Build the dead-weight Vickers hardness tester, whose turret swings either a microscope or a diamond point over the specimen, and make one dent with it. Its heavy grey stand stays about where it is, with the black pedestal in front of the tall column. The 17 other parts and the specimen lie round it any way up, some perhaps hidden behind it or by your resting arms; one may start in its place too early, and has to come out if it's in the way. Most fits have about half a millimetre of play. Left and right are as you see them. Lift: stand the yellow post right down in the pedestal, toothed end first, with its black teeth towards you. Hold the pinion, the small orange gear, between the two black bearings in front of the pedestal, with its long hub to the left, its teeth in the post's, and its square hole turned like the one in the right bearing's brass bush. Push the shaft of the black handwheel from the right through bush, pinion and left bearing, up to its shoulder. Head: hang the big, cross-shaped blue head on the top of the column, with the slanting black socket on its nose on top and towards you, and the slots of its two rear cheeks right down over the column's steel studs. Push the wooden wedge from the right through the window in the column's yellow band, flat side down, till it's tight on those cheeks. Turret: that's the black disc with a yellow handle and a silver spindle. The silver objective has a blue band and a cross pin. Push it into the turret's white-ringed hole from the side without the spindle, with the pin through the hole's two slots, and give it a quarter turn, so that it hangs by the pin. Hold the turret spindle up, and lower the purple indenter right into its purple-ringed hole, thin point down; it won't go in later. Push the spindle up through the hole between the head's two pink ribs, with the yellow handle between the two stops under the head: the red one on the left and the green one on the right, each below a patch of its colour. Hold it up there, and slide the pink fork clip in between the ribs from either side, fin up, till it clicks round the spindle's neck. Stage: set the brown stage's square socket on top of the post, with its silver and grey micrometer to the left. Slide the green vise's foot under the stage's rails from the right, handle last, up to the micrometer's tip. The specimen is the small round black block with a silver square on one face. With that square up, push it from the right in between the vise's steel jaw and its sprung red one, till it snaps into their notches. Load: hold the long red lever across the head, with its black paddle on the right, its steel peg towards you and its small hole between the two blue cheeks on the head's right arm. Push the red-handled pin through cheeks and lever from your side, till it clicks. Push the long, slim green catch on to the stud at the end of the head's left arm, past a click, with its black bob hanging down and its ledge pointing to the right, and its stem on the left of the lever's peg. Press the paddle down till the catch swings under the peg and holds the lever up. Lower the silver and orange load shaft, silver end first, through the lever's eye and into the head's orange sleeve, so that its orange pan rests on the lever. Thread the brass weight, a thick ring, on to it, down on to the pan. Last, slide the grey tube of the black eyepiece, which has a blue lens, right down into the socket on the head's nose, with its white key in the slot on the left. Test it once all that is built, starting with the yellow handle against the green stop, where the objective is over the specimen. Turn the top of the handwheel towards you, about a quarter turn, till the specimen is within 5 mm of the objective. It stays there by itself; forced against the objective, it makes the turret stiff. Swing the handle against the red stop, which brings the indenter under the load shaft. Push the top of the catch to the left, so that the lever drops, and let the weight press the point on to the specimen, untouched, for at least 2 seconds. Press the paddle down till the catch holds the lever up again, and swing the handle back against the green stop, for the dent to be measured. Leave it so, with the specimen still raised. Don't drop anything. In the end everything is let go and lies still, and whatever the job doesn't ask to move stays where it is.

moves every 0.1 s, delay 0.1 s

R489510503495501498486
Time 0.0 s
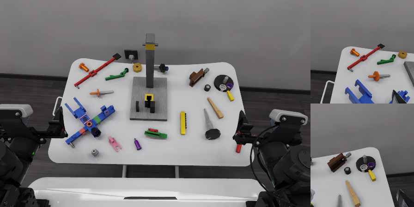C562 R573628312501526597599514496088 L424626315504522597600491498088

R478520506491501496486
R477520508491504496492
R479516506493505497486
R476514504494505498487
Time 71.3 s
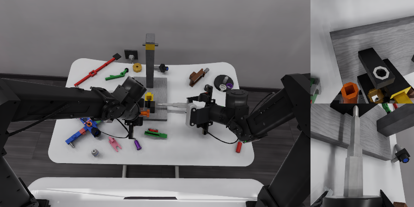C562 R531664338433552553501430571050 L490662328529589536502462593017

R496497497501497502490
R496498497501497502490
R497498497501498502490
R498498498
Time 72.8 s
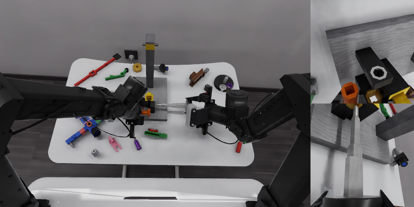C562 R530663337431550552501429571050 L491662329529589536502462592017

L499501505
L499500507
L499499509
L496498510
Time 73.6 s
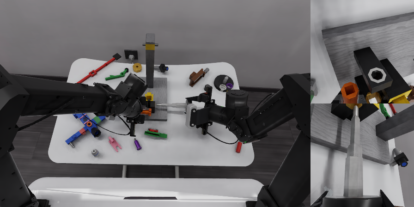C562 R530663337431550552501429571050 L491663330530590532505465594017

L495497512504496501490
L495497512504496501490
L495497512504496501490
L495496512504496501490
L495496512504497501490
L495497511504497501490
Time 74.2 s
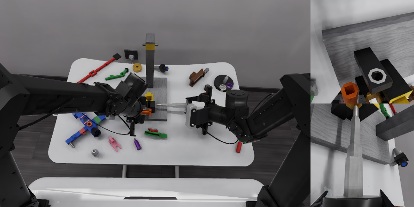C562 R530663337431550552501429571050 L491663330530590532505465594017

L495497511504497501490
L496497510504497501490
L496497510504497501490
L495497511504497501490
L496497511504496501490
L496497510504496501490
L495497511504496501490
L495497511504496501490
L496497510504496501490
L496497508503497501490
L497498505503498500490
L497498503502498500490
L498499500501499500490
L499499498
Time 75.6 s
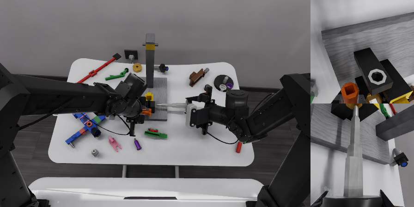C562 R530663337431550552501429571050 L491663330530590532505465594017

L500499495500500500490
L497498494501498501490
L495497493502497501490
L496497493502497501490
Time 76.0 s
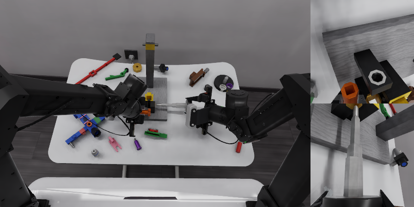C562 R530663337431550552501429571050 L489662331527589537502461592017

L502500488
L503502488497502499490
L504502488496503499490
L504502488496503499490
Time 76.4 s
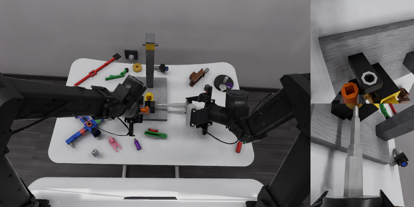C562 R530663337431550552501429571050 L489661331526588540500459591017

L504503488496503499490
L503503490496503499490
L502503492497502500490
L501501496
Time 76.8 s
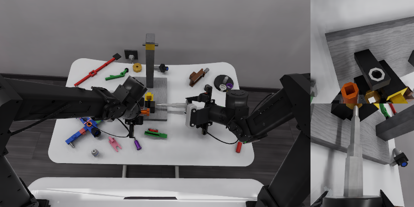C562 R530663337431550552501429571050 L490662329527589537502462592017

hold
hold
hold
hold
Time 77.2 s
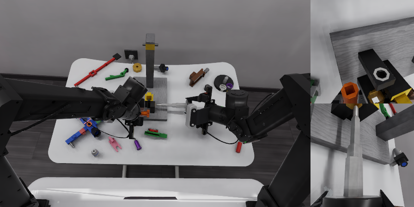C562 R530663337431550552501429571050 L490662328528589536502462593017

L500499501
L499499501
L499499503
L499500504
L500501505
L500502504
L500503505
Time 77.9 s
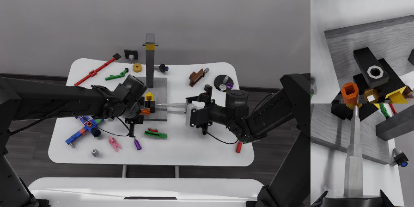C562 R530663337431550552501429571050 L490661330528589536501462592017

L499503505
L499503503
L499503501
L499503500
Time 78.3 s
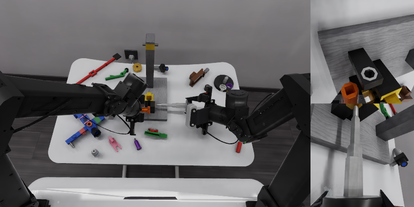C562 R530663337431550552501429571050 L490661331528589536501462592017

L499503500
L499502500
hold
hold
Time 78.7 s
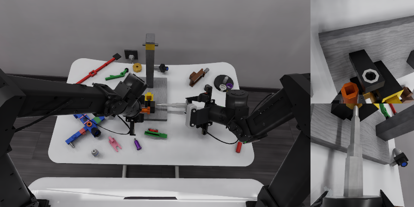C562 R530663337431550552501429570050 L490662331528589536502462593017

hold
L500500502
L500500503
L500500504
L500499504
L500499504501499500490
L500499504
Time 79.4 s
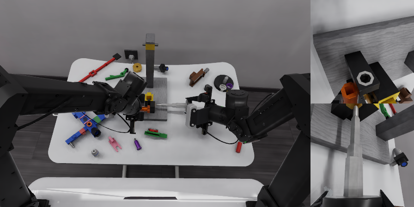C562 R530663337431550552501429570050 L490662333528589536501462593017

L500500503
L500499503
L500499503
L500499503
L500499502
L500499502
L500499502
hold
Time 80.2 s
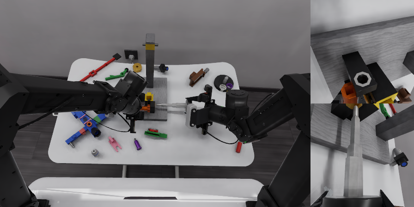C562 R530663337431550552501429570050 L490662333527589537501462592017

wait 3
L500501502
L500501503499501500490
L499501505
L500500504
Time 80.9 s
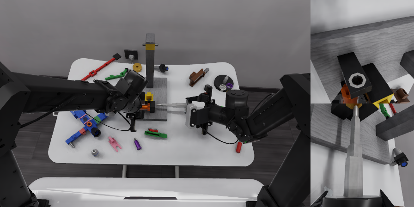C562 R530663337431550552501429570050 L490662335527589537500461592017

L500500502500501500490
L500500502
L500500504
L500499506
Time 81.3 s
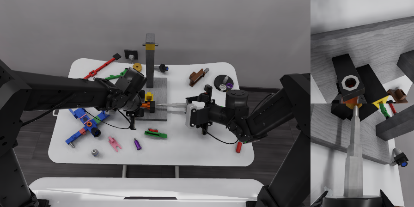C562 R530663337431550552501429570050 L490662336527589537501461592017

L500499504
L500498502
L500498502
L500498502
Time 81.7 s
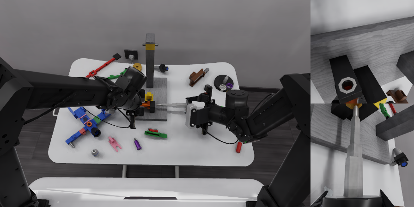C562 R530663337431550552501429570050 L490662337528589536502462592017

L500498502
L500498502
L500498502
L500498502
L500499502
L500499502
L500499502
L500499502
hold
R501500499499500500490
R501500498498500499490
R499501498
R498502499
R497501500
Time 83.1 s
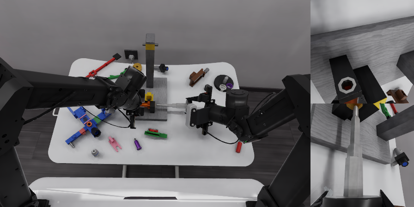C562 R530663337431551551501430571050 L490662337528589536502462592017

R497501500
R496501500
R495501500
R494501500
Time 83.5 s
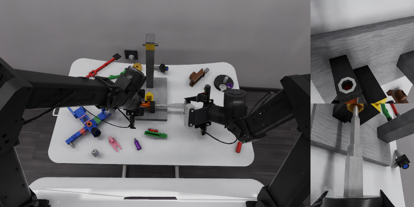C562 R528663337431552551500430572050 L490662337528589536502462592017

R494501501
R491501501
R487501502
R485500501
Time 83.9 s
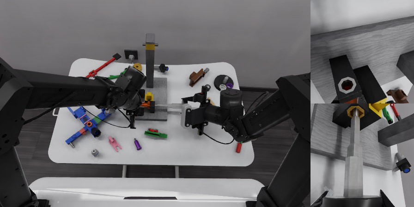C562 R525663337431552551500430572050 L490662337528589536502462592017

R488500502
R490501501
R494501500
R495501500
